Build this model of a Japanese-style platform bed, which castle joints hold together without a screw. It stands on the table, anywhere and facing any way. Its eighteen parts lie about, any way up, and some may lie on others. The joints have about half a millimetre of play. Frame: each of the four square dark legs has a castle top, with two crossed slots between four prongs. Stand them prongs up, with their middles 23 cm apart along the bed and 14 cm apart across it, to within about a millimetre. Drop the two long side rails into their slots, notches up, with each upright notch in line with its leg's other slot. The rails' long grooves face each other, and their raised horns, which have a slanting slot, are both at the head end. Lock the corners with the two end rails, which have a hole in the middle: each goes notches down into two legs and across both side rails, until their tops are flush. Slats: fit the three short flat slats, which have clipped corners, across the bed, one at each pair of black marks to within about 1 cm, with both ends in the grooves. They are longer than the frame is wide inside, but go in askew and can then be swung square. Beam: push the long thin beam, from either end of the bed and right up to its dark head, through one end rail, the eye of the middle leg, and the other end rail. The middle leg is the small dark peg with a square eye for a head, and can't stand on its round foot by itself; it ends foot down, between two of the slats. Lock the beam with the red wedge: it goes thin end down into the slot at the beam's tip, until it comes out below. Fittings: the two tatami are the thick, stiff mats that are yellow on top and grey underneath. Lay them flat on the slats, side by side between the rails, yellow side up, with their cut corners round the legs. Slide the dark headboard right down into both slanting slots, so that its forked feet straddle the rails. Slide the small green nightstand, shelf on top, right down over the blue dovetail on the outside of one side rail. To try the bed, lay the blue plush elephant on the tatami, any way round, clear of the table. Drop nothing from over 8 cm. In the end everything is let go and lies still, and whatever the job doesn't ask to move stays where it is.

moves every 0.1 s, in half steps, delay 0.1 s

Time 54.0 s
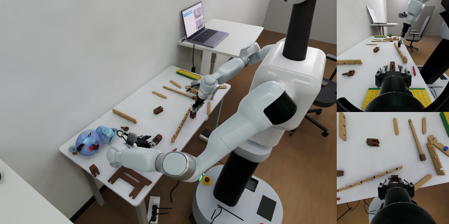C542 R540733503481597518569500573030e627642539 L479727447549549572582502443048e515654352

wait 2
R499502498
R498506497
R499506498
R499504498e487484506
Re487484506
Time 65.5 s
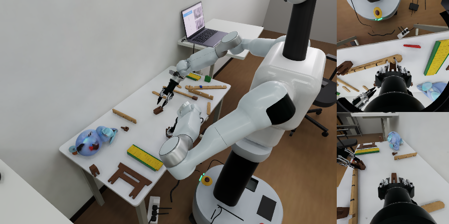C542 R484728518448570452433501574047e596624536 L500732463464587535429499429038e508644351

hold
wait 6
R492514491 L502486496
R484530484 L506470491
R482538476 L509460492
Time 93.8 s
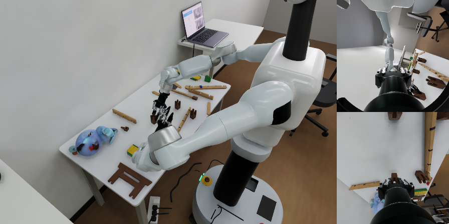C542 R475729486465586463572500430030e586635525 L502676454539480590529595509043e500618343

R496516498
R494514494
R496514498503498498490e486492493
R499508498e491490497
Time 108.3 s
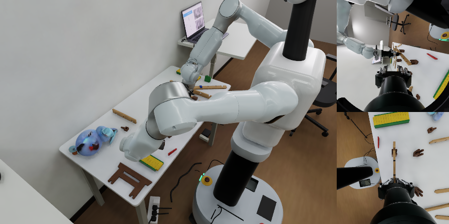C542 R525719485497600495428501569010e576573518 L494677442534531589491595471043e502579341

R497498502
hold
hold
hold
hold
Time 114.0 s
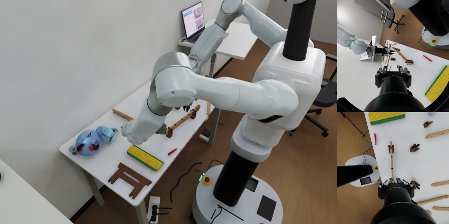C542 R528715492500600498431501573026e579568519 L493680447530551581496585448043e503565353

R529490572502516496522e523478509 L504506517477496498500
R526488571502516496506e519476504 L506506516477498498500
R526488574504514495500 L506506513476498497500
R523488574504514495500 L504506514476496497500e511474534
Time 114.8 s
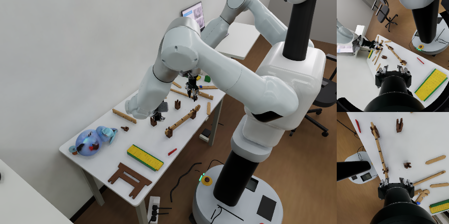C542 R540712518507600500447504585051e587564524 L493683453527574562504564423043e507552372

R526506574506514494500 L499508513474496498500e508488533
R524508571504514495500 L497506514476498497500e505496521
R527512569502514496500 L498498516490498499500
R529514572502514496500 L500500507
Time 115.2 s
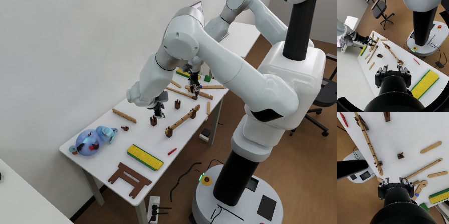C542 R545714532511599501456504590051e588564524 L493684456527582551508550414043e509549379

R530514569504514495500e494512502 Le491510472
R528514570504514495500e489512498 Le488516465
R528512570504514495500 L504500502
R525512570504514495500
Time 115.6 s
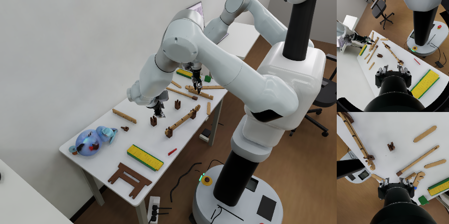C542 R551716545514599502465503594051e588567526 L492684456526582550508550414043e509550377

R528514570501514494500
R529514572501514494500 Le487518463
R530514574504514495500e494528509 Le485520457
R531516571504514495500e493528507
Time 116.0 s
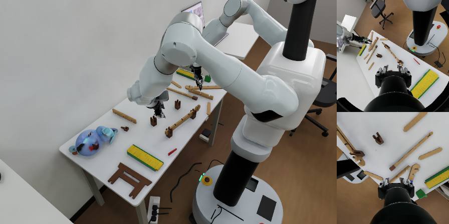C542 R557719559518598501475504597051e589572529 L493684456526583550507550413043e508551374

R530514569504514495500
R527514569504514495500
R530514569504514495500 Le490518468
R529516568504514495500 Le489522462
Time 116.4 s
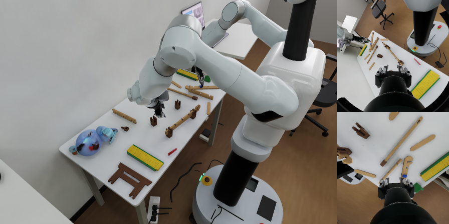C542 R562721572522598501485502599051e588578531 L493684456526583550507550414043e507552372

R525514558502512496500
R518512545502508496500
R515516533502506499500
R510522522502504499500 Le491518472
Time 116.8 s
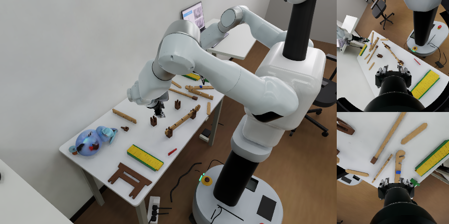C542 R567724582524597501492501600051e589585533 L493684456526582550508550414043e506555368

R508522516 Le490520468
R505518511499502498500
R503514512
R503512512502502499500
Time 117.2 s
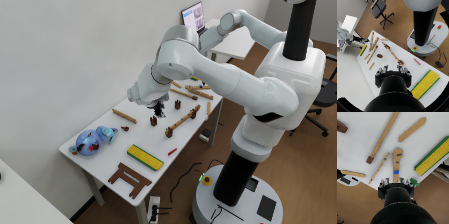C542 R568727585525597500494501600051e589590534 L493684456526582550508550414043e505556365

R505512511 Le493518476
R504512509 Le493520471
R501512509500502500500
R501506504
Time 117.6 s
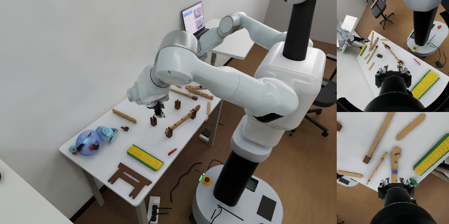C542 R569729587526597501495500600051e589593535 L493684456526583550508550414043e504558362

hold
hold
hold
hold
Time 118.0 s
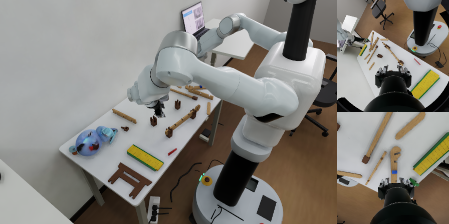C542 R569730588526597501496500600051e589594535 L493684456526583550508550414043e504559362

hold
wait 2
R500514500
R502524499
R506528498
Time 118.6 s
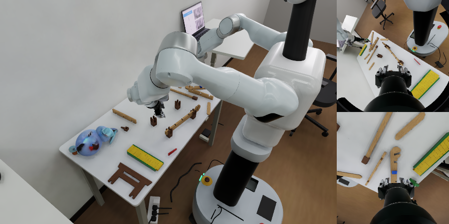C542 R569731588526597501496500600051e589595535 L493684456526583550508550414043e504559362

R506524498
R503520501
R502518499
R502516499
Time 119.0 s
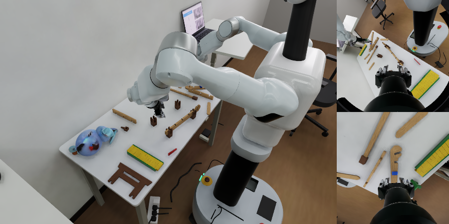C542 R570735587526597501496500600051e589599535 L493684456526583550508550414043e504559362

R503516501
R503516501
R502512499
R500508500
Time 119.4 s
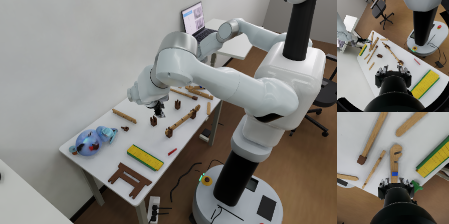C542 R571738587526597501496501600051e589601535 L493684456526583550508550414043e504559362

hold
R500502500500500500460
R499500498500500500460
R499500498500500500460
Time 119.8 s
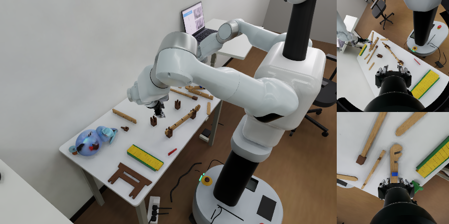C542 R571738588526597501496500600038e589602535 L493684456526583550508550414043e504559362

R499500498500500500467
R499500498500500500467
R499500498500500500467
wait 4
R500470500 L513508520500500500483
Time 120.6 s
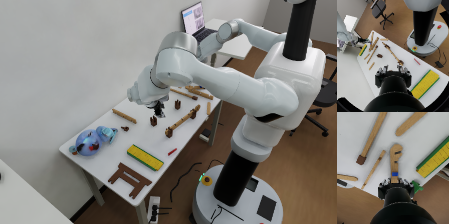C542 R571738588526597501496500600034e589600535 L493684456526583550508550414043e504559362

R499440498 L527516540500500500483
R498434508 L534514540501502497487
R495444503507494500490 L536516543e486522522
R497454492511488498490 L536522553e485528527
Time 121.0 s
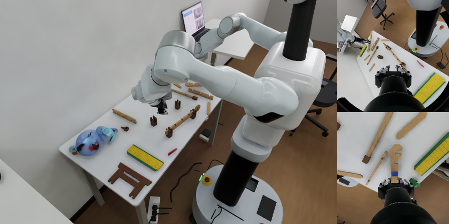C542 R570730587526597501495500600034e589592535 L497687462526583550508550414026e503560367

R493458486509486496490 L541520557
R486464483514480496490 L538532549
R485470478520474494490 L534542547
R488478475514478496490 L525536534
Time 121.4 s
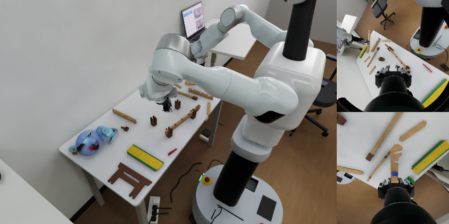C542 R569723584527595513484491598034e587582532 L504692473527582550508550414026e500565374

R484478472515476497490 L511514517
R482474473519470497490 L499502506e498508497
R479474458519466497490 L498498504e498506494
R476472461519464497490
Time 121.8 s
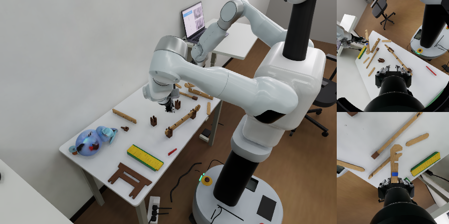C542 R566719579526592530466479592034e584573526 L506695476527582550508550414026e499568378

R480472460519464497490
R478472460521464498490e492466474
R478472460519464499490e495470479
R479476458516464499490
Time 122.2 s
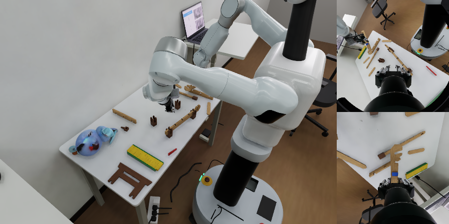C542 R563715574518586547447468579034e581567520 L506695476527582550508550414026e499568377

R482474462516464499490
R480474460516464502490
R480474460516462502490
R482476459514462500490
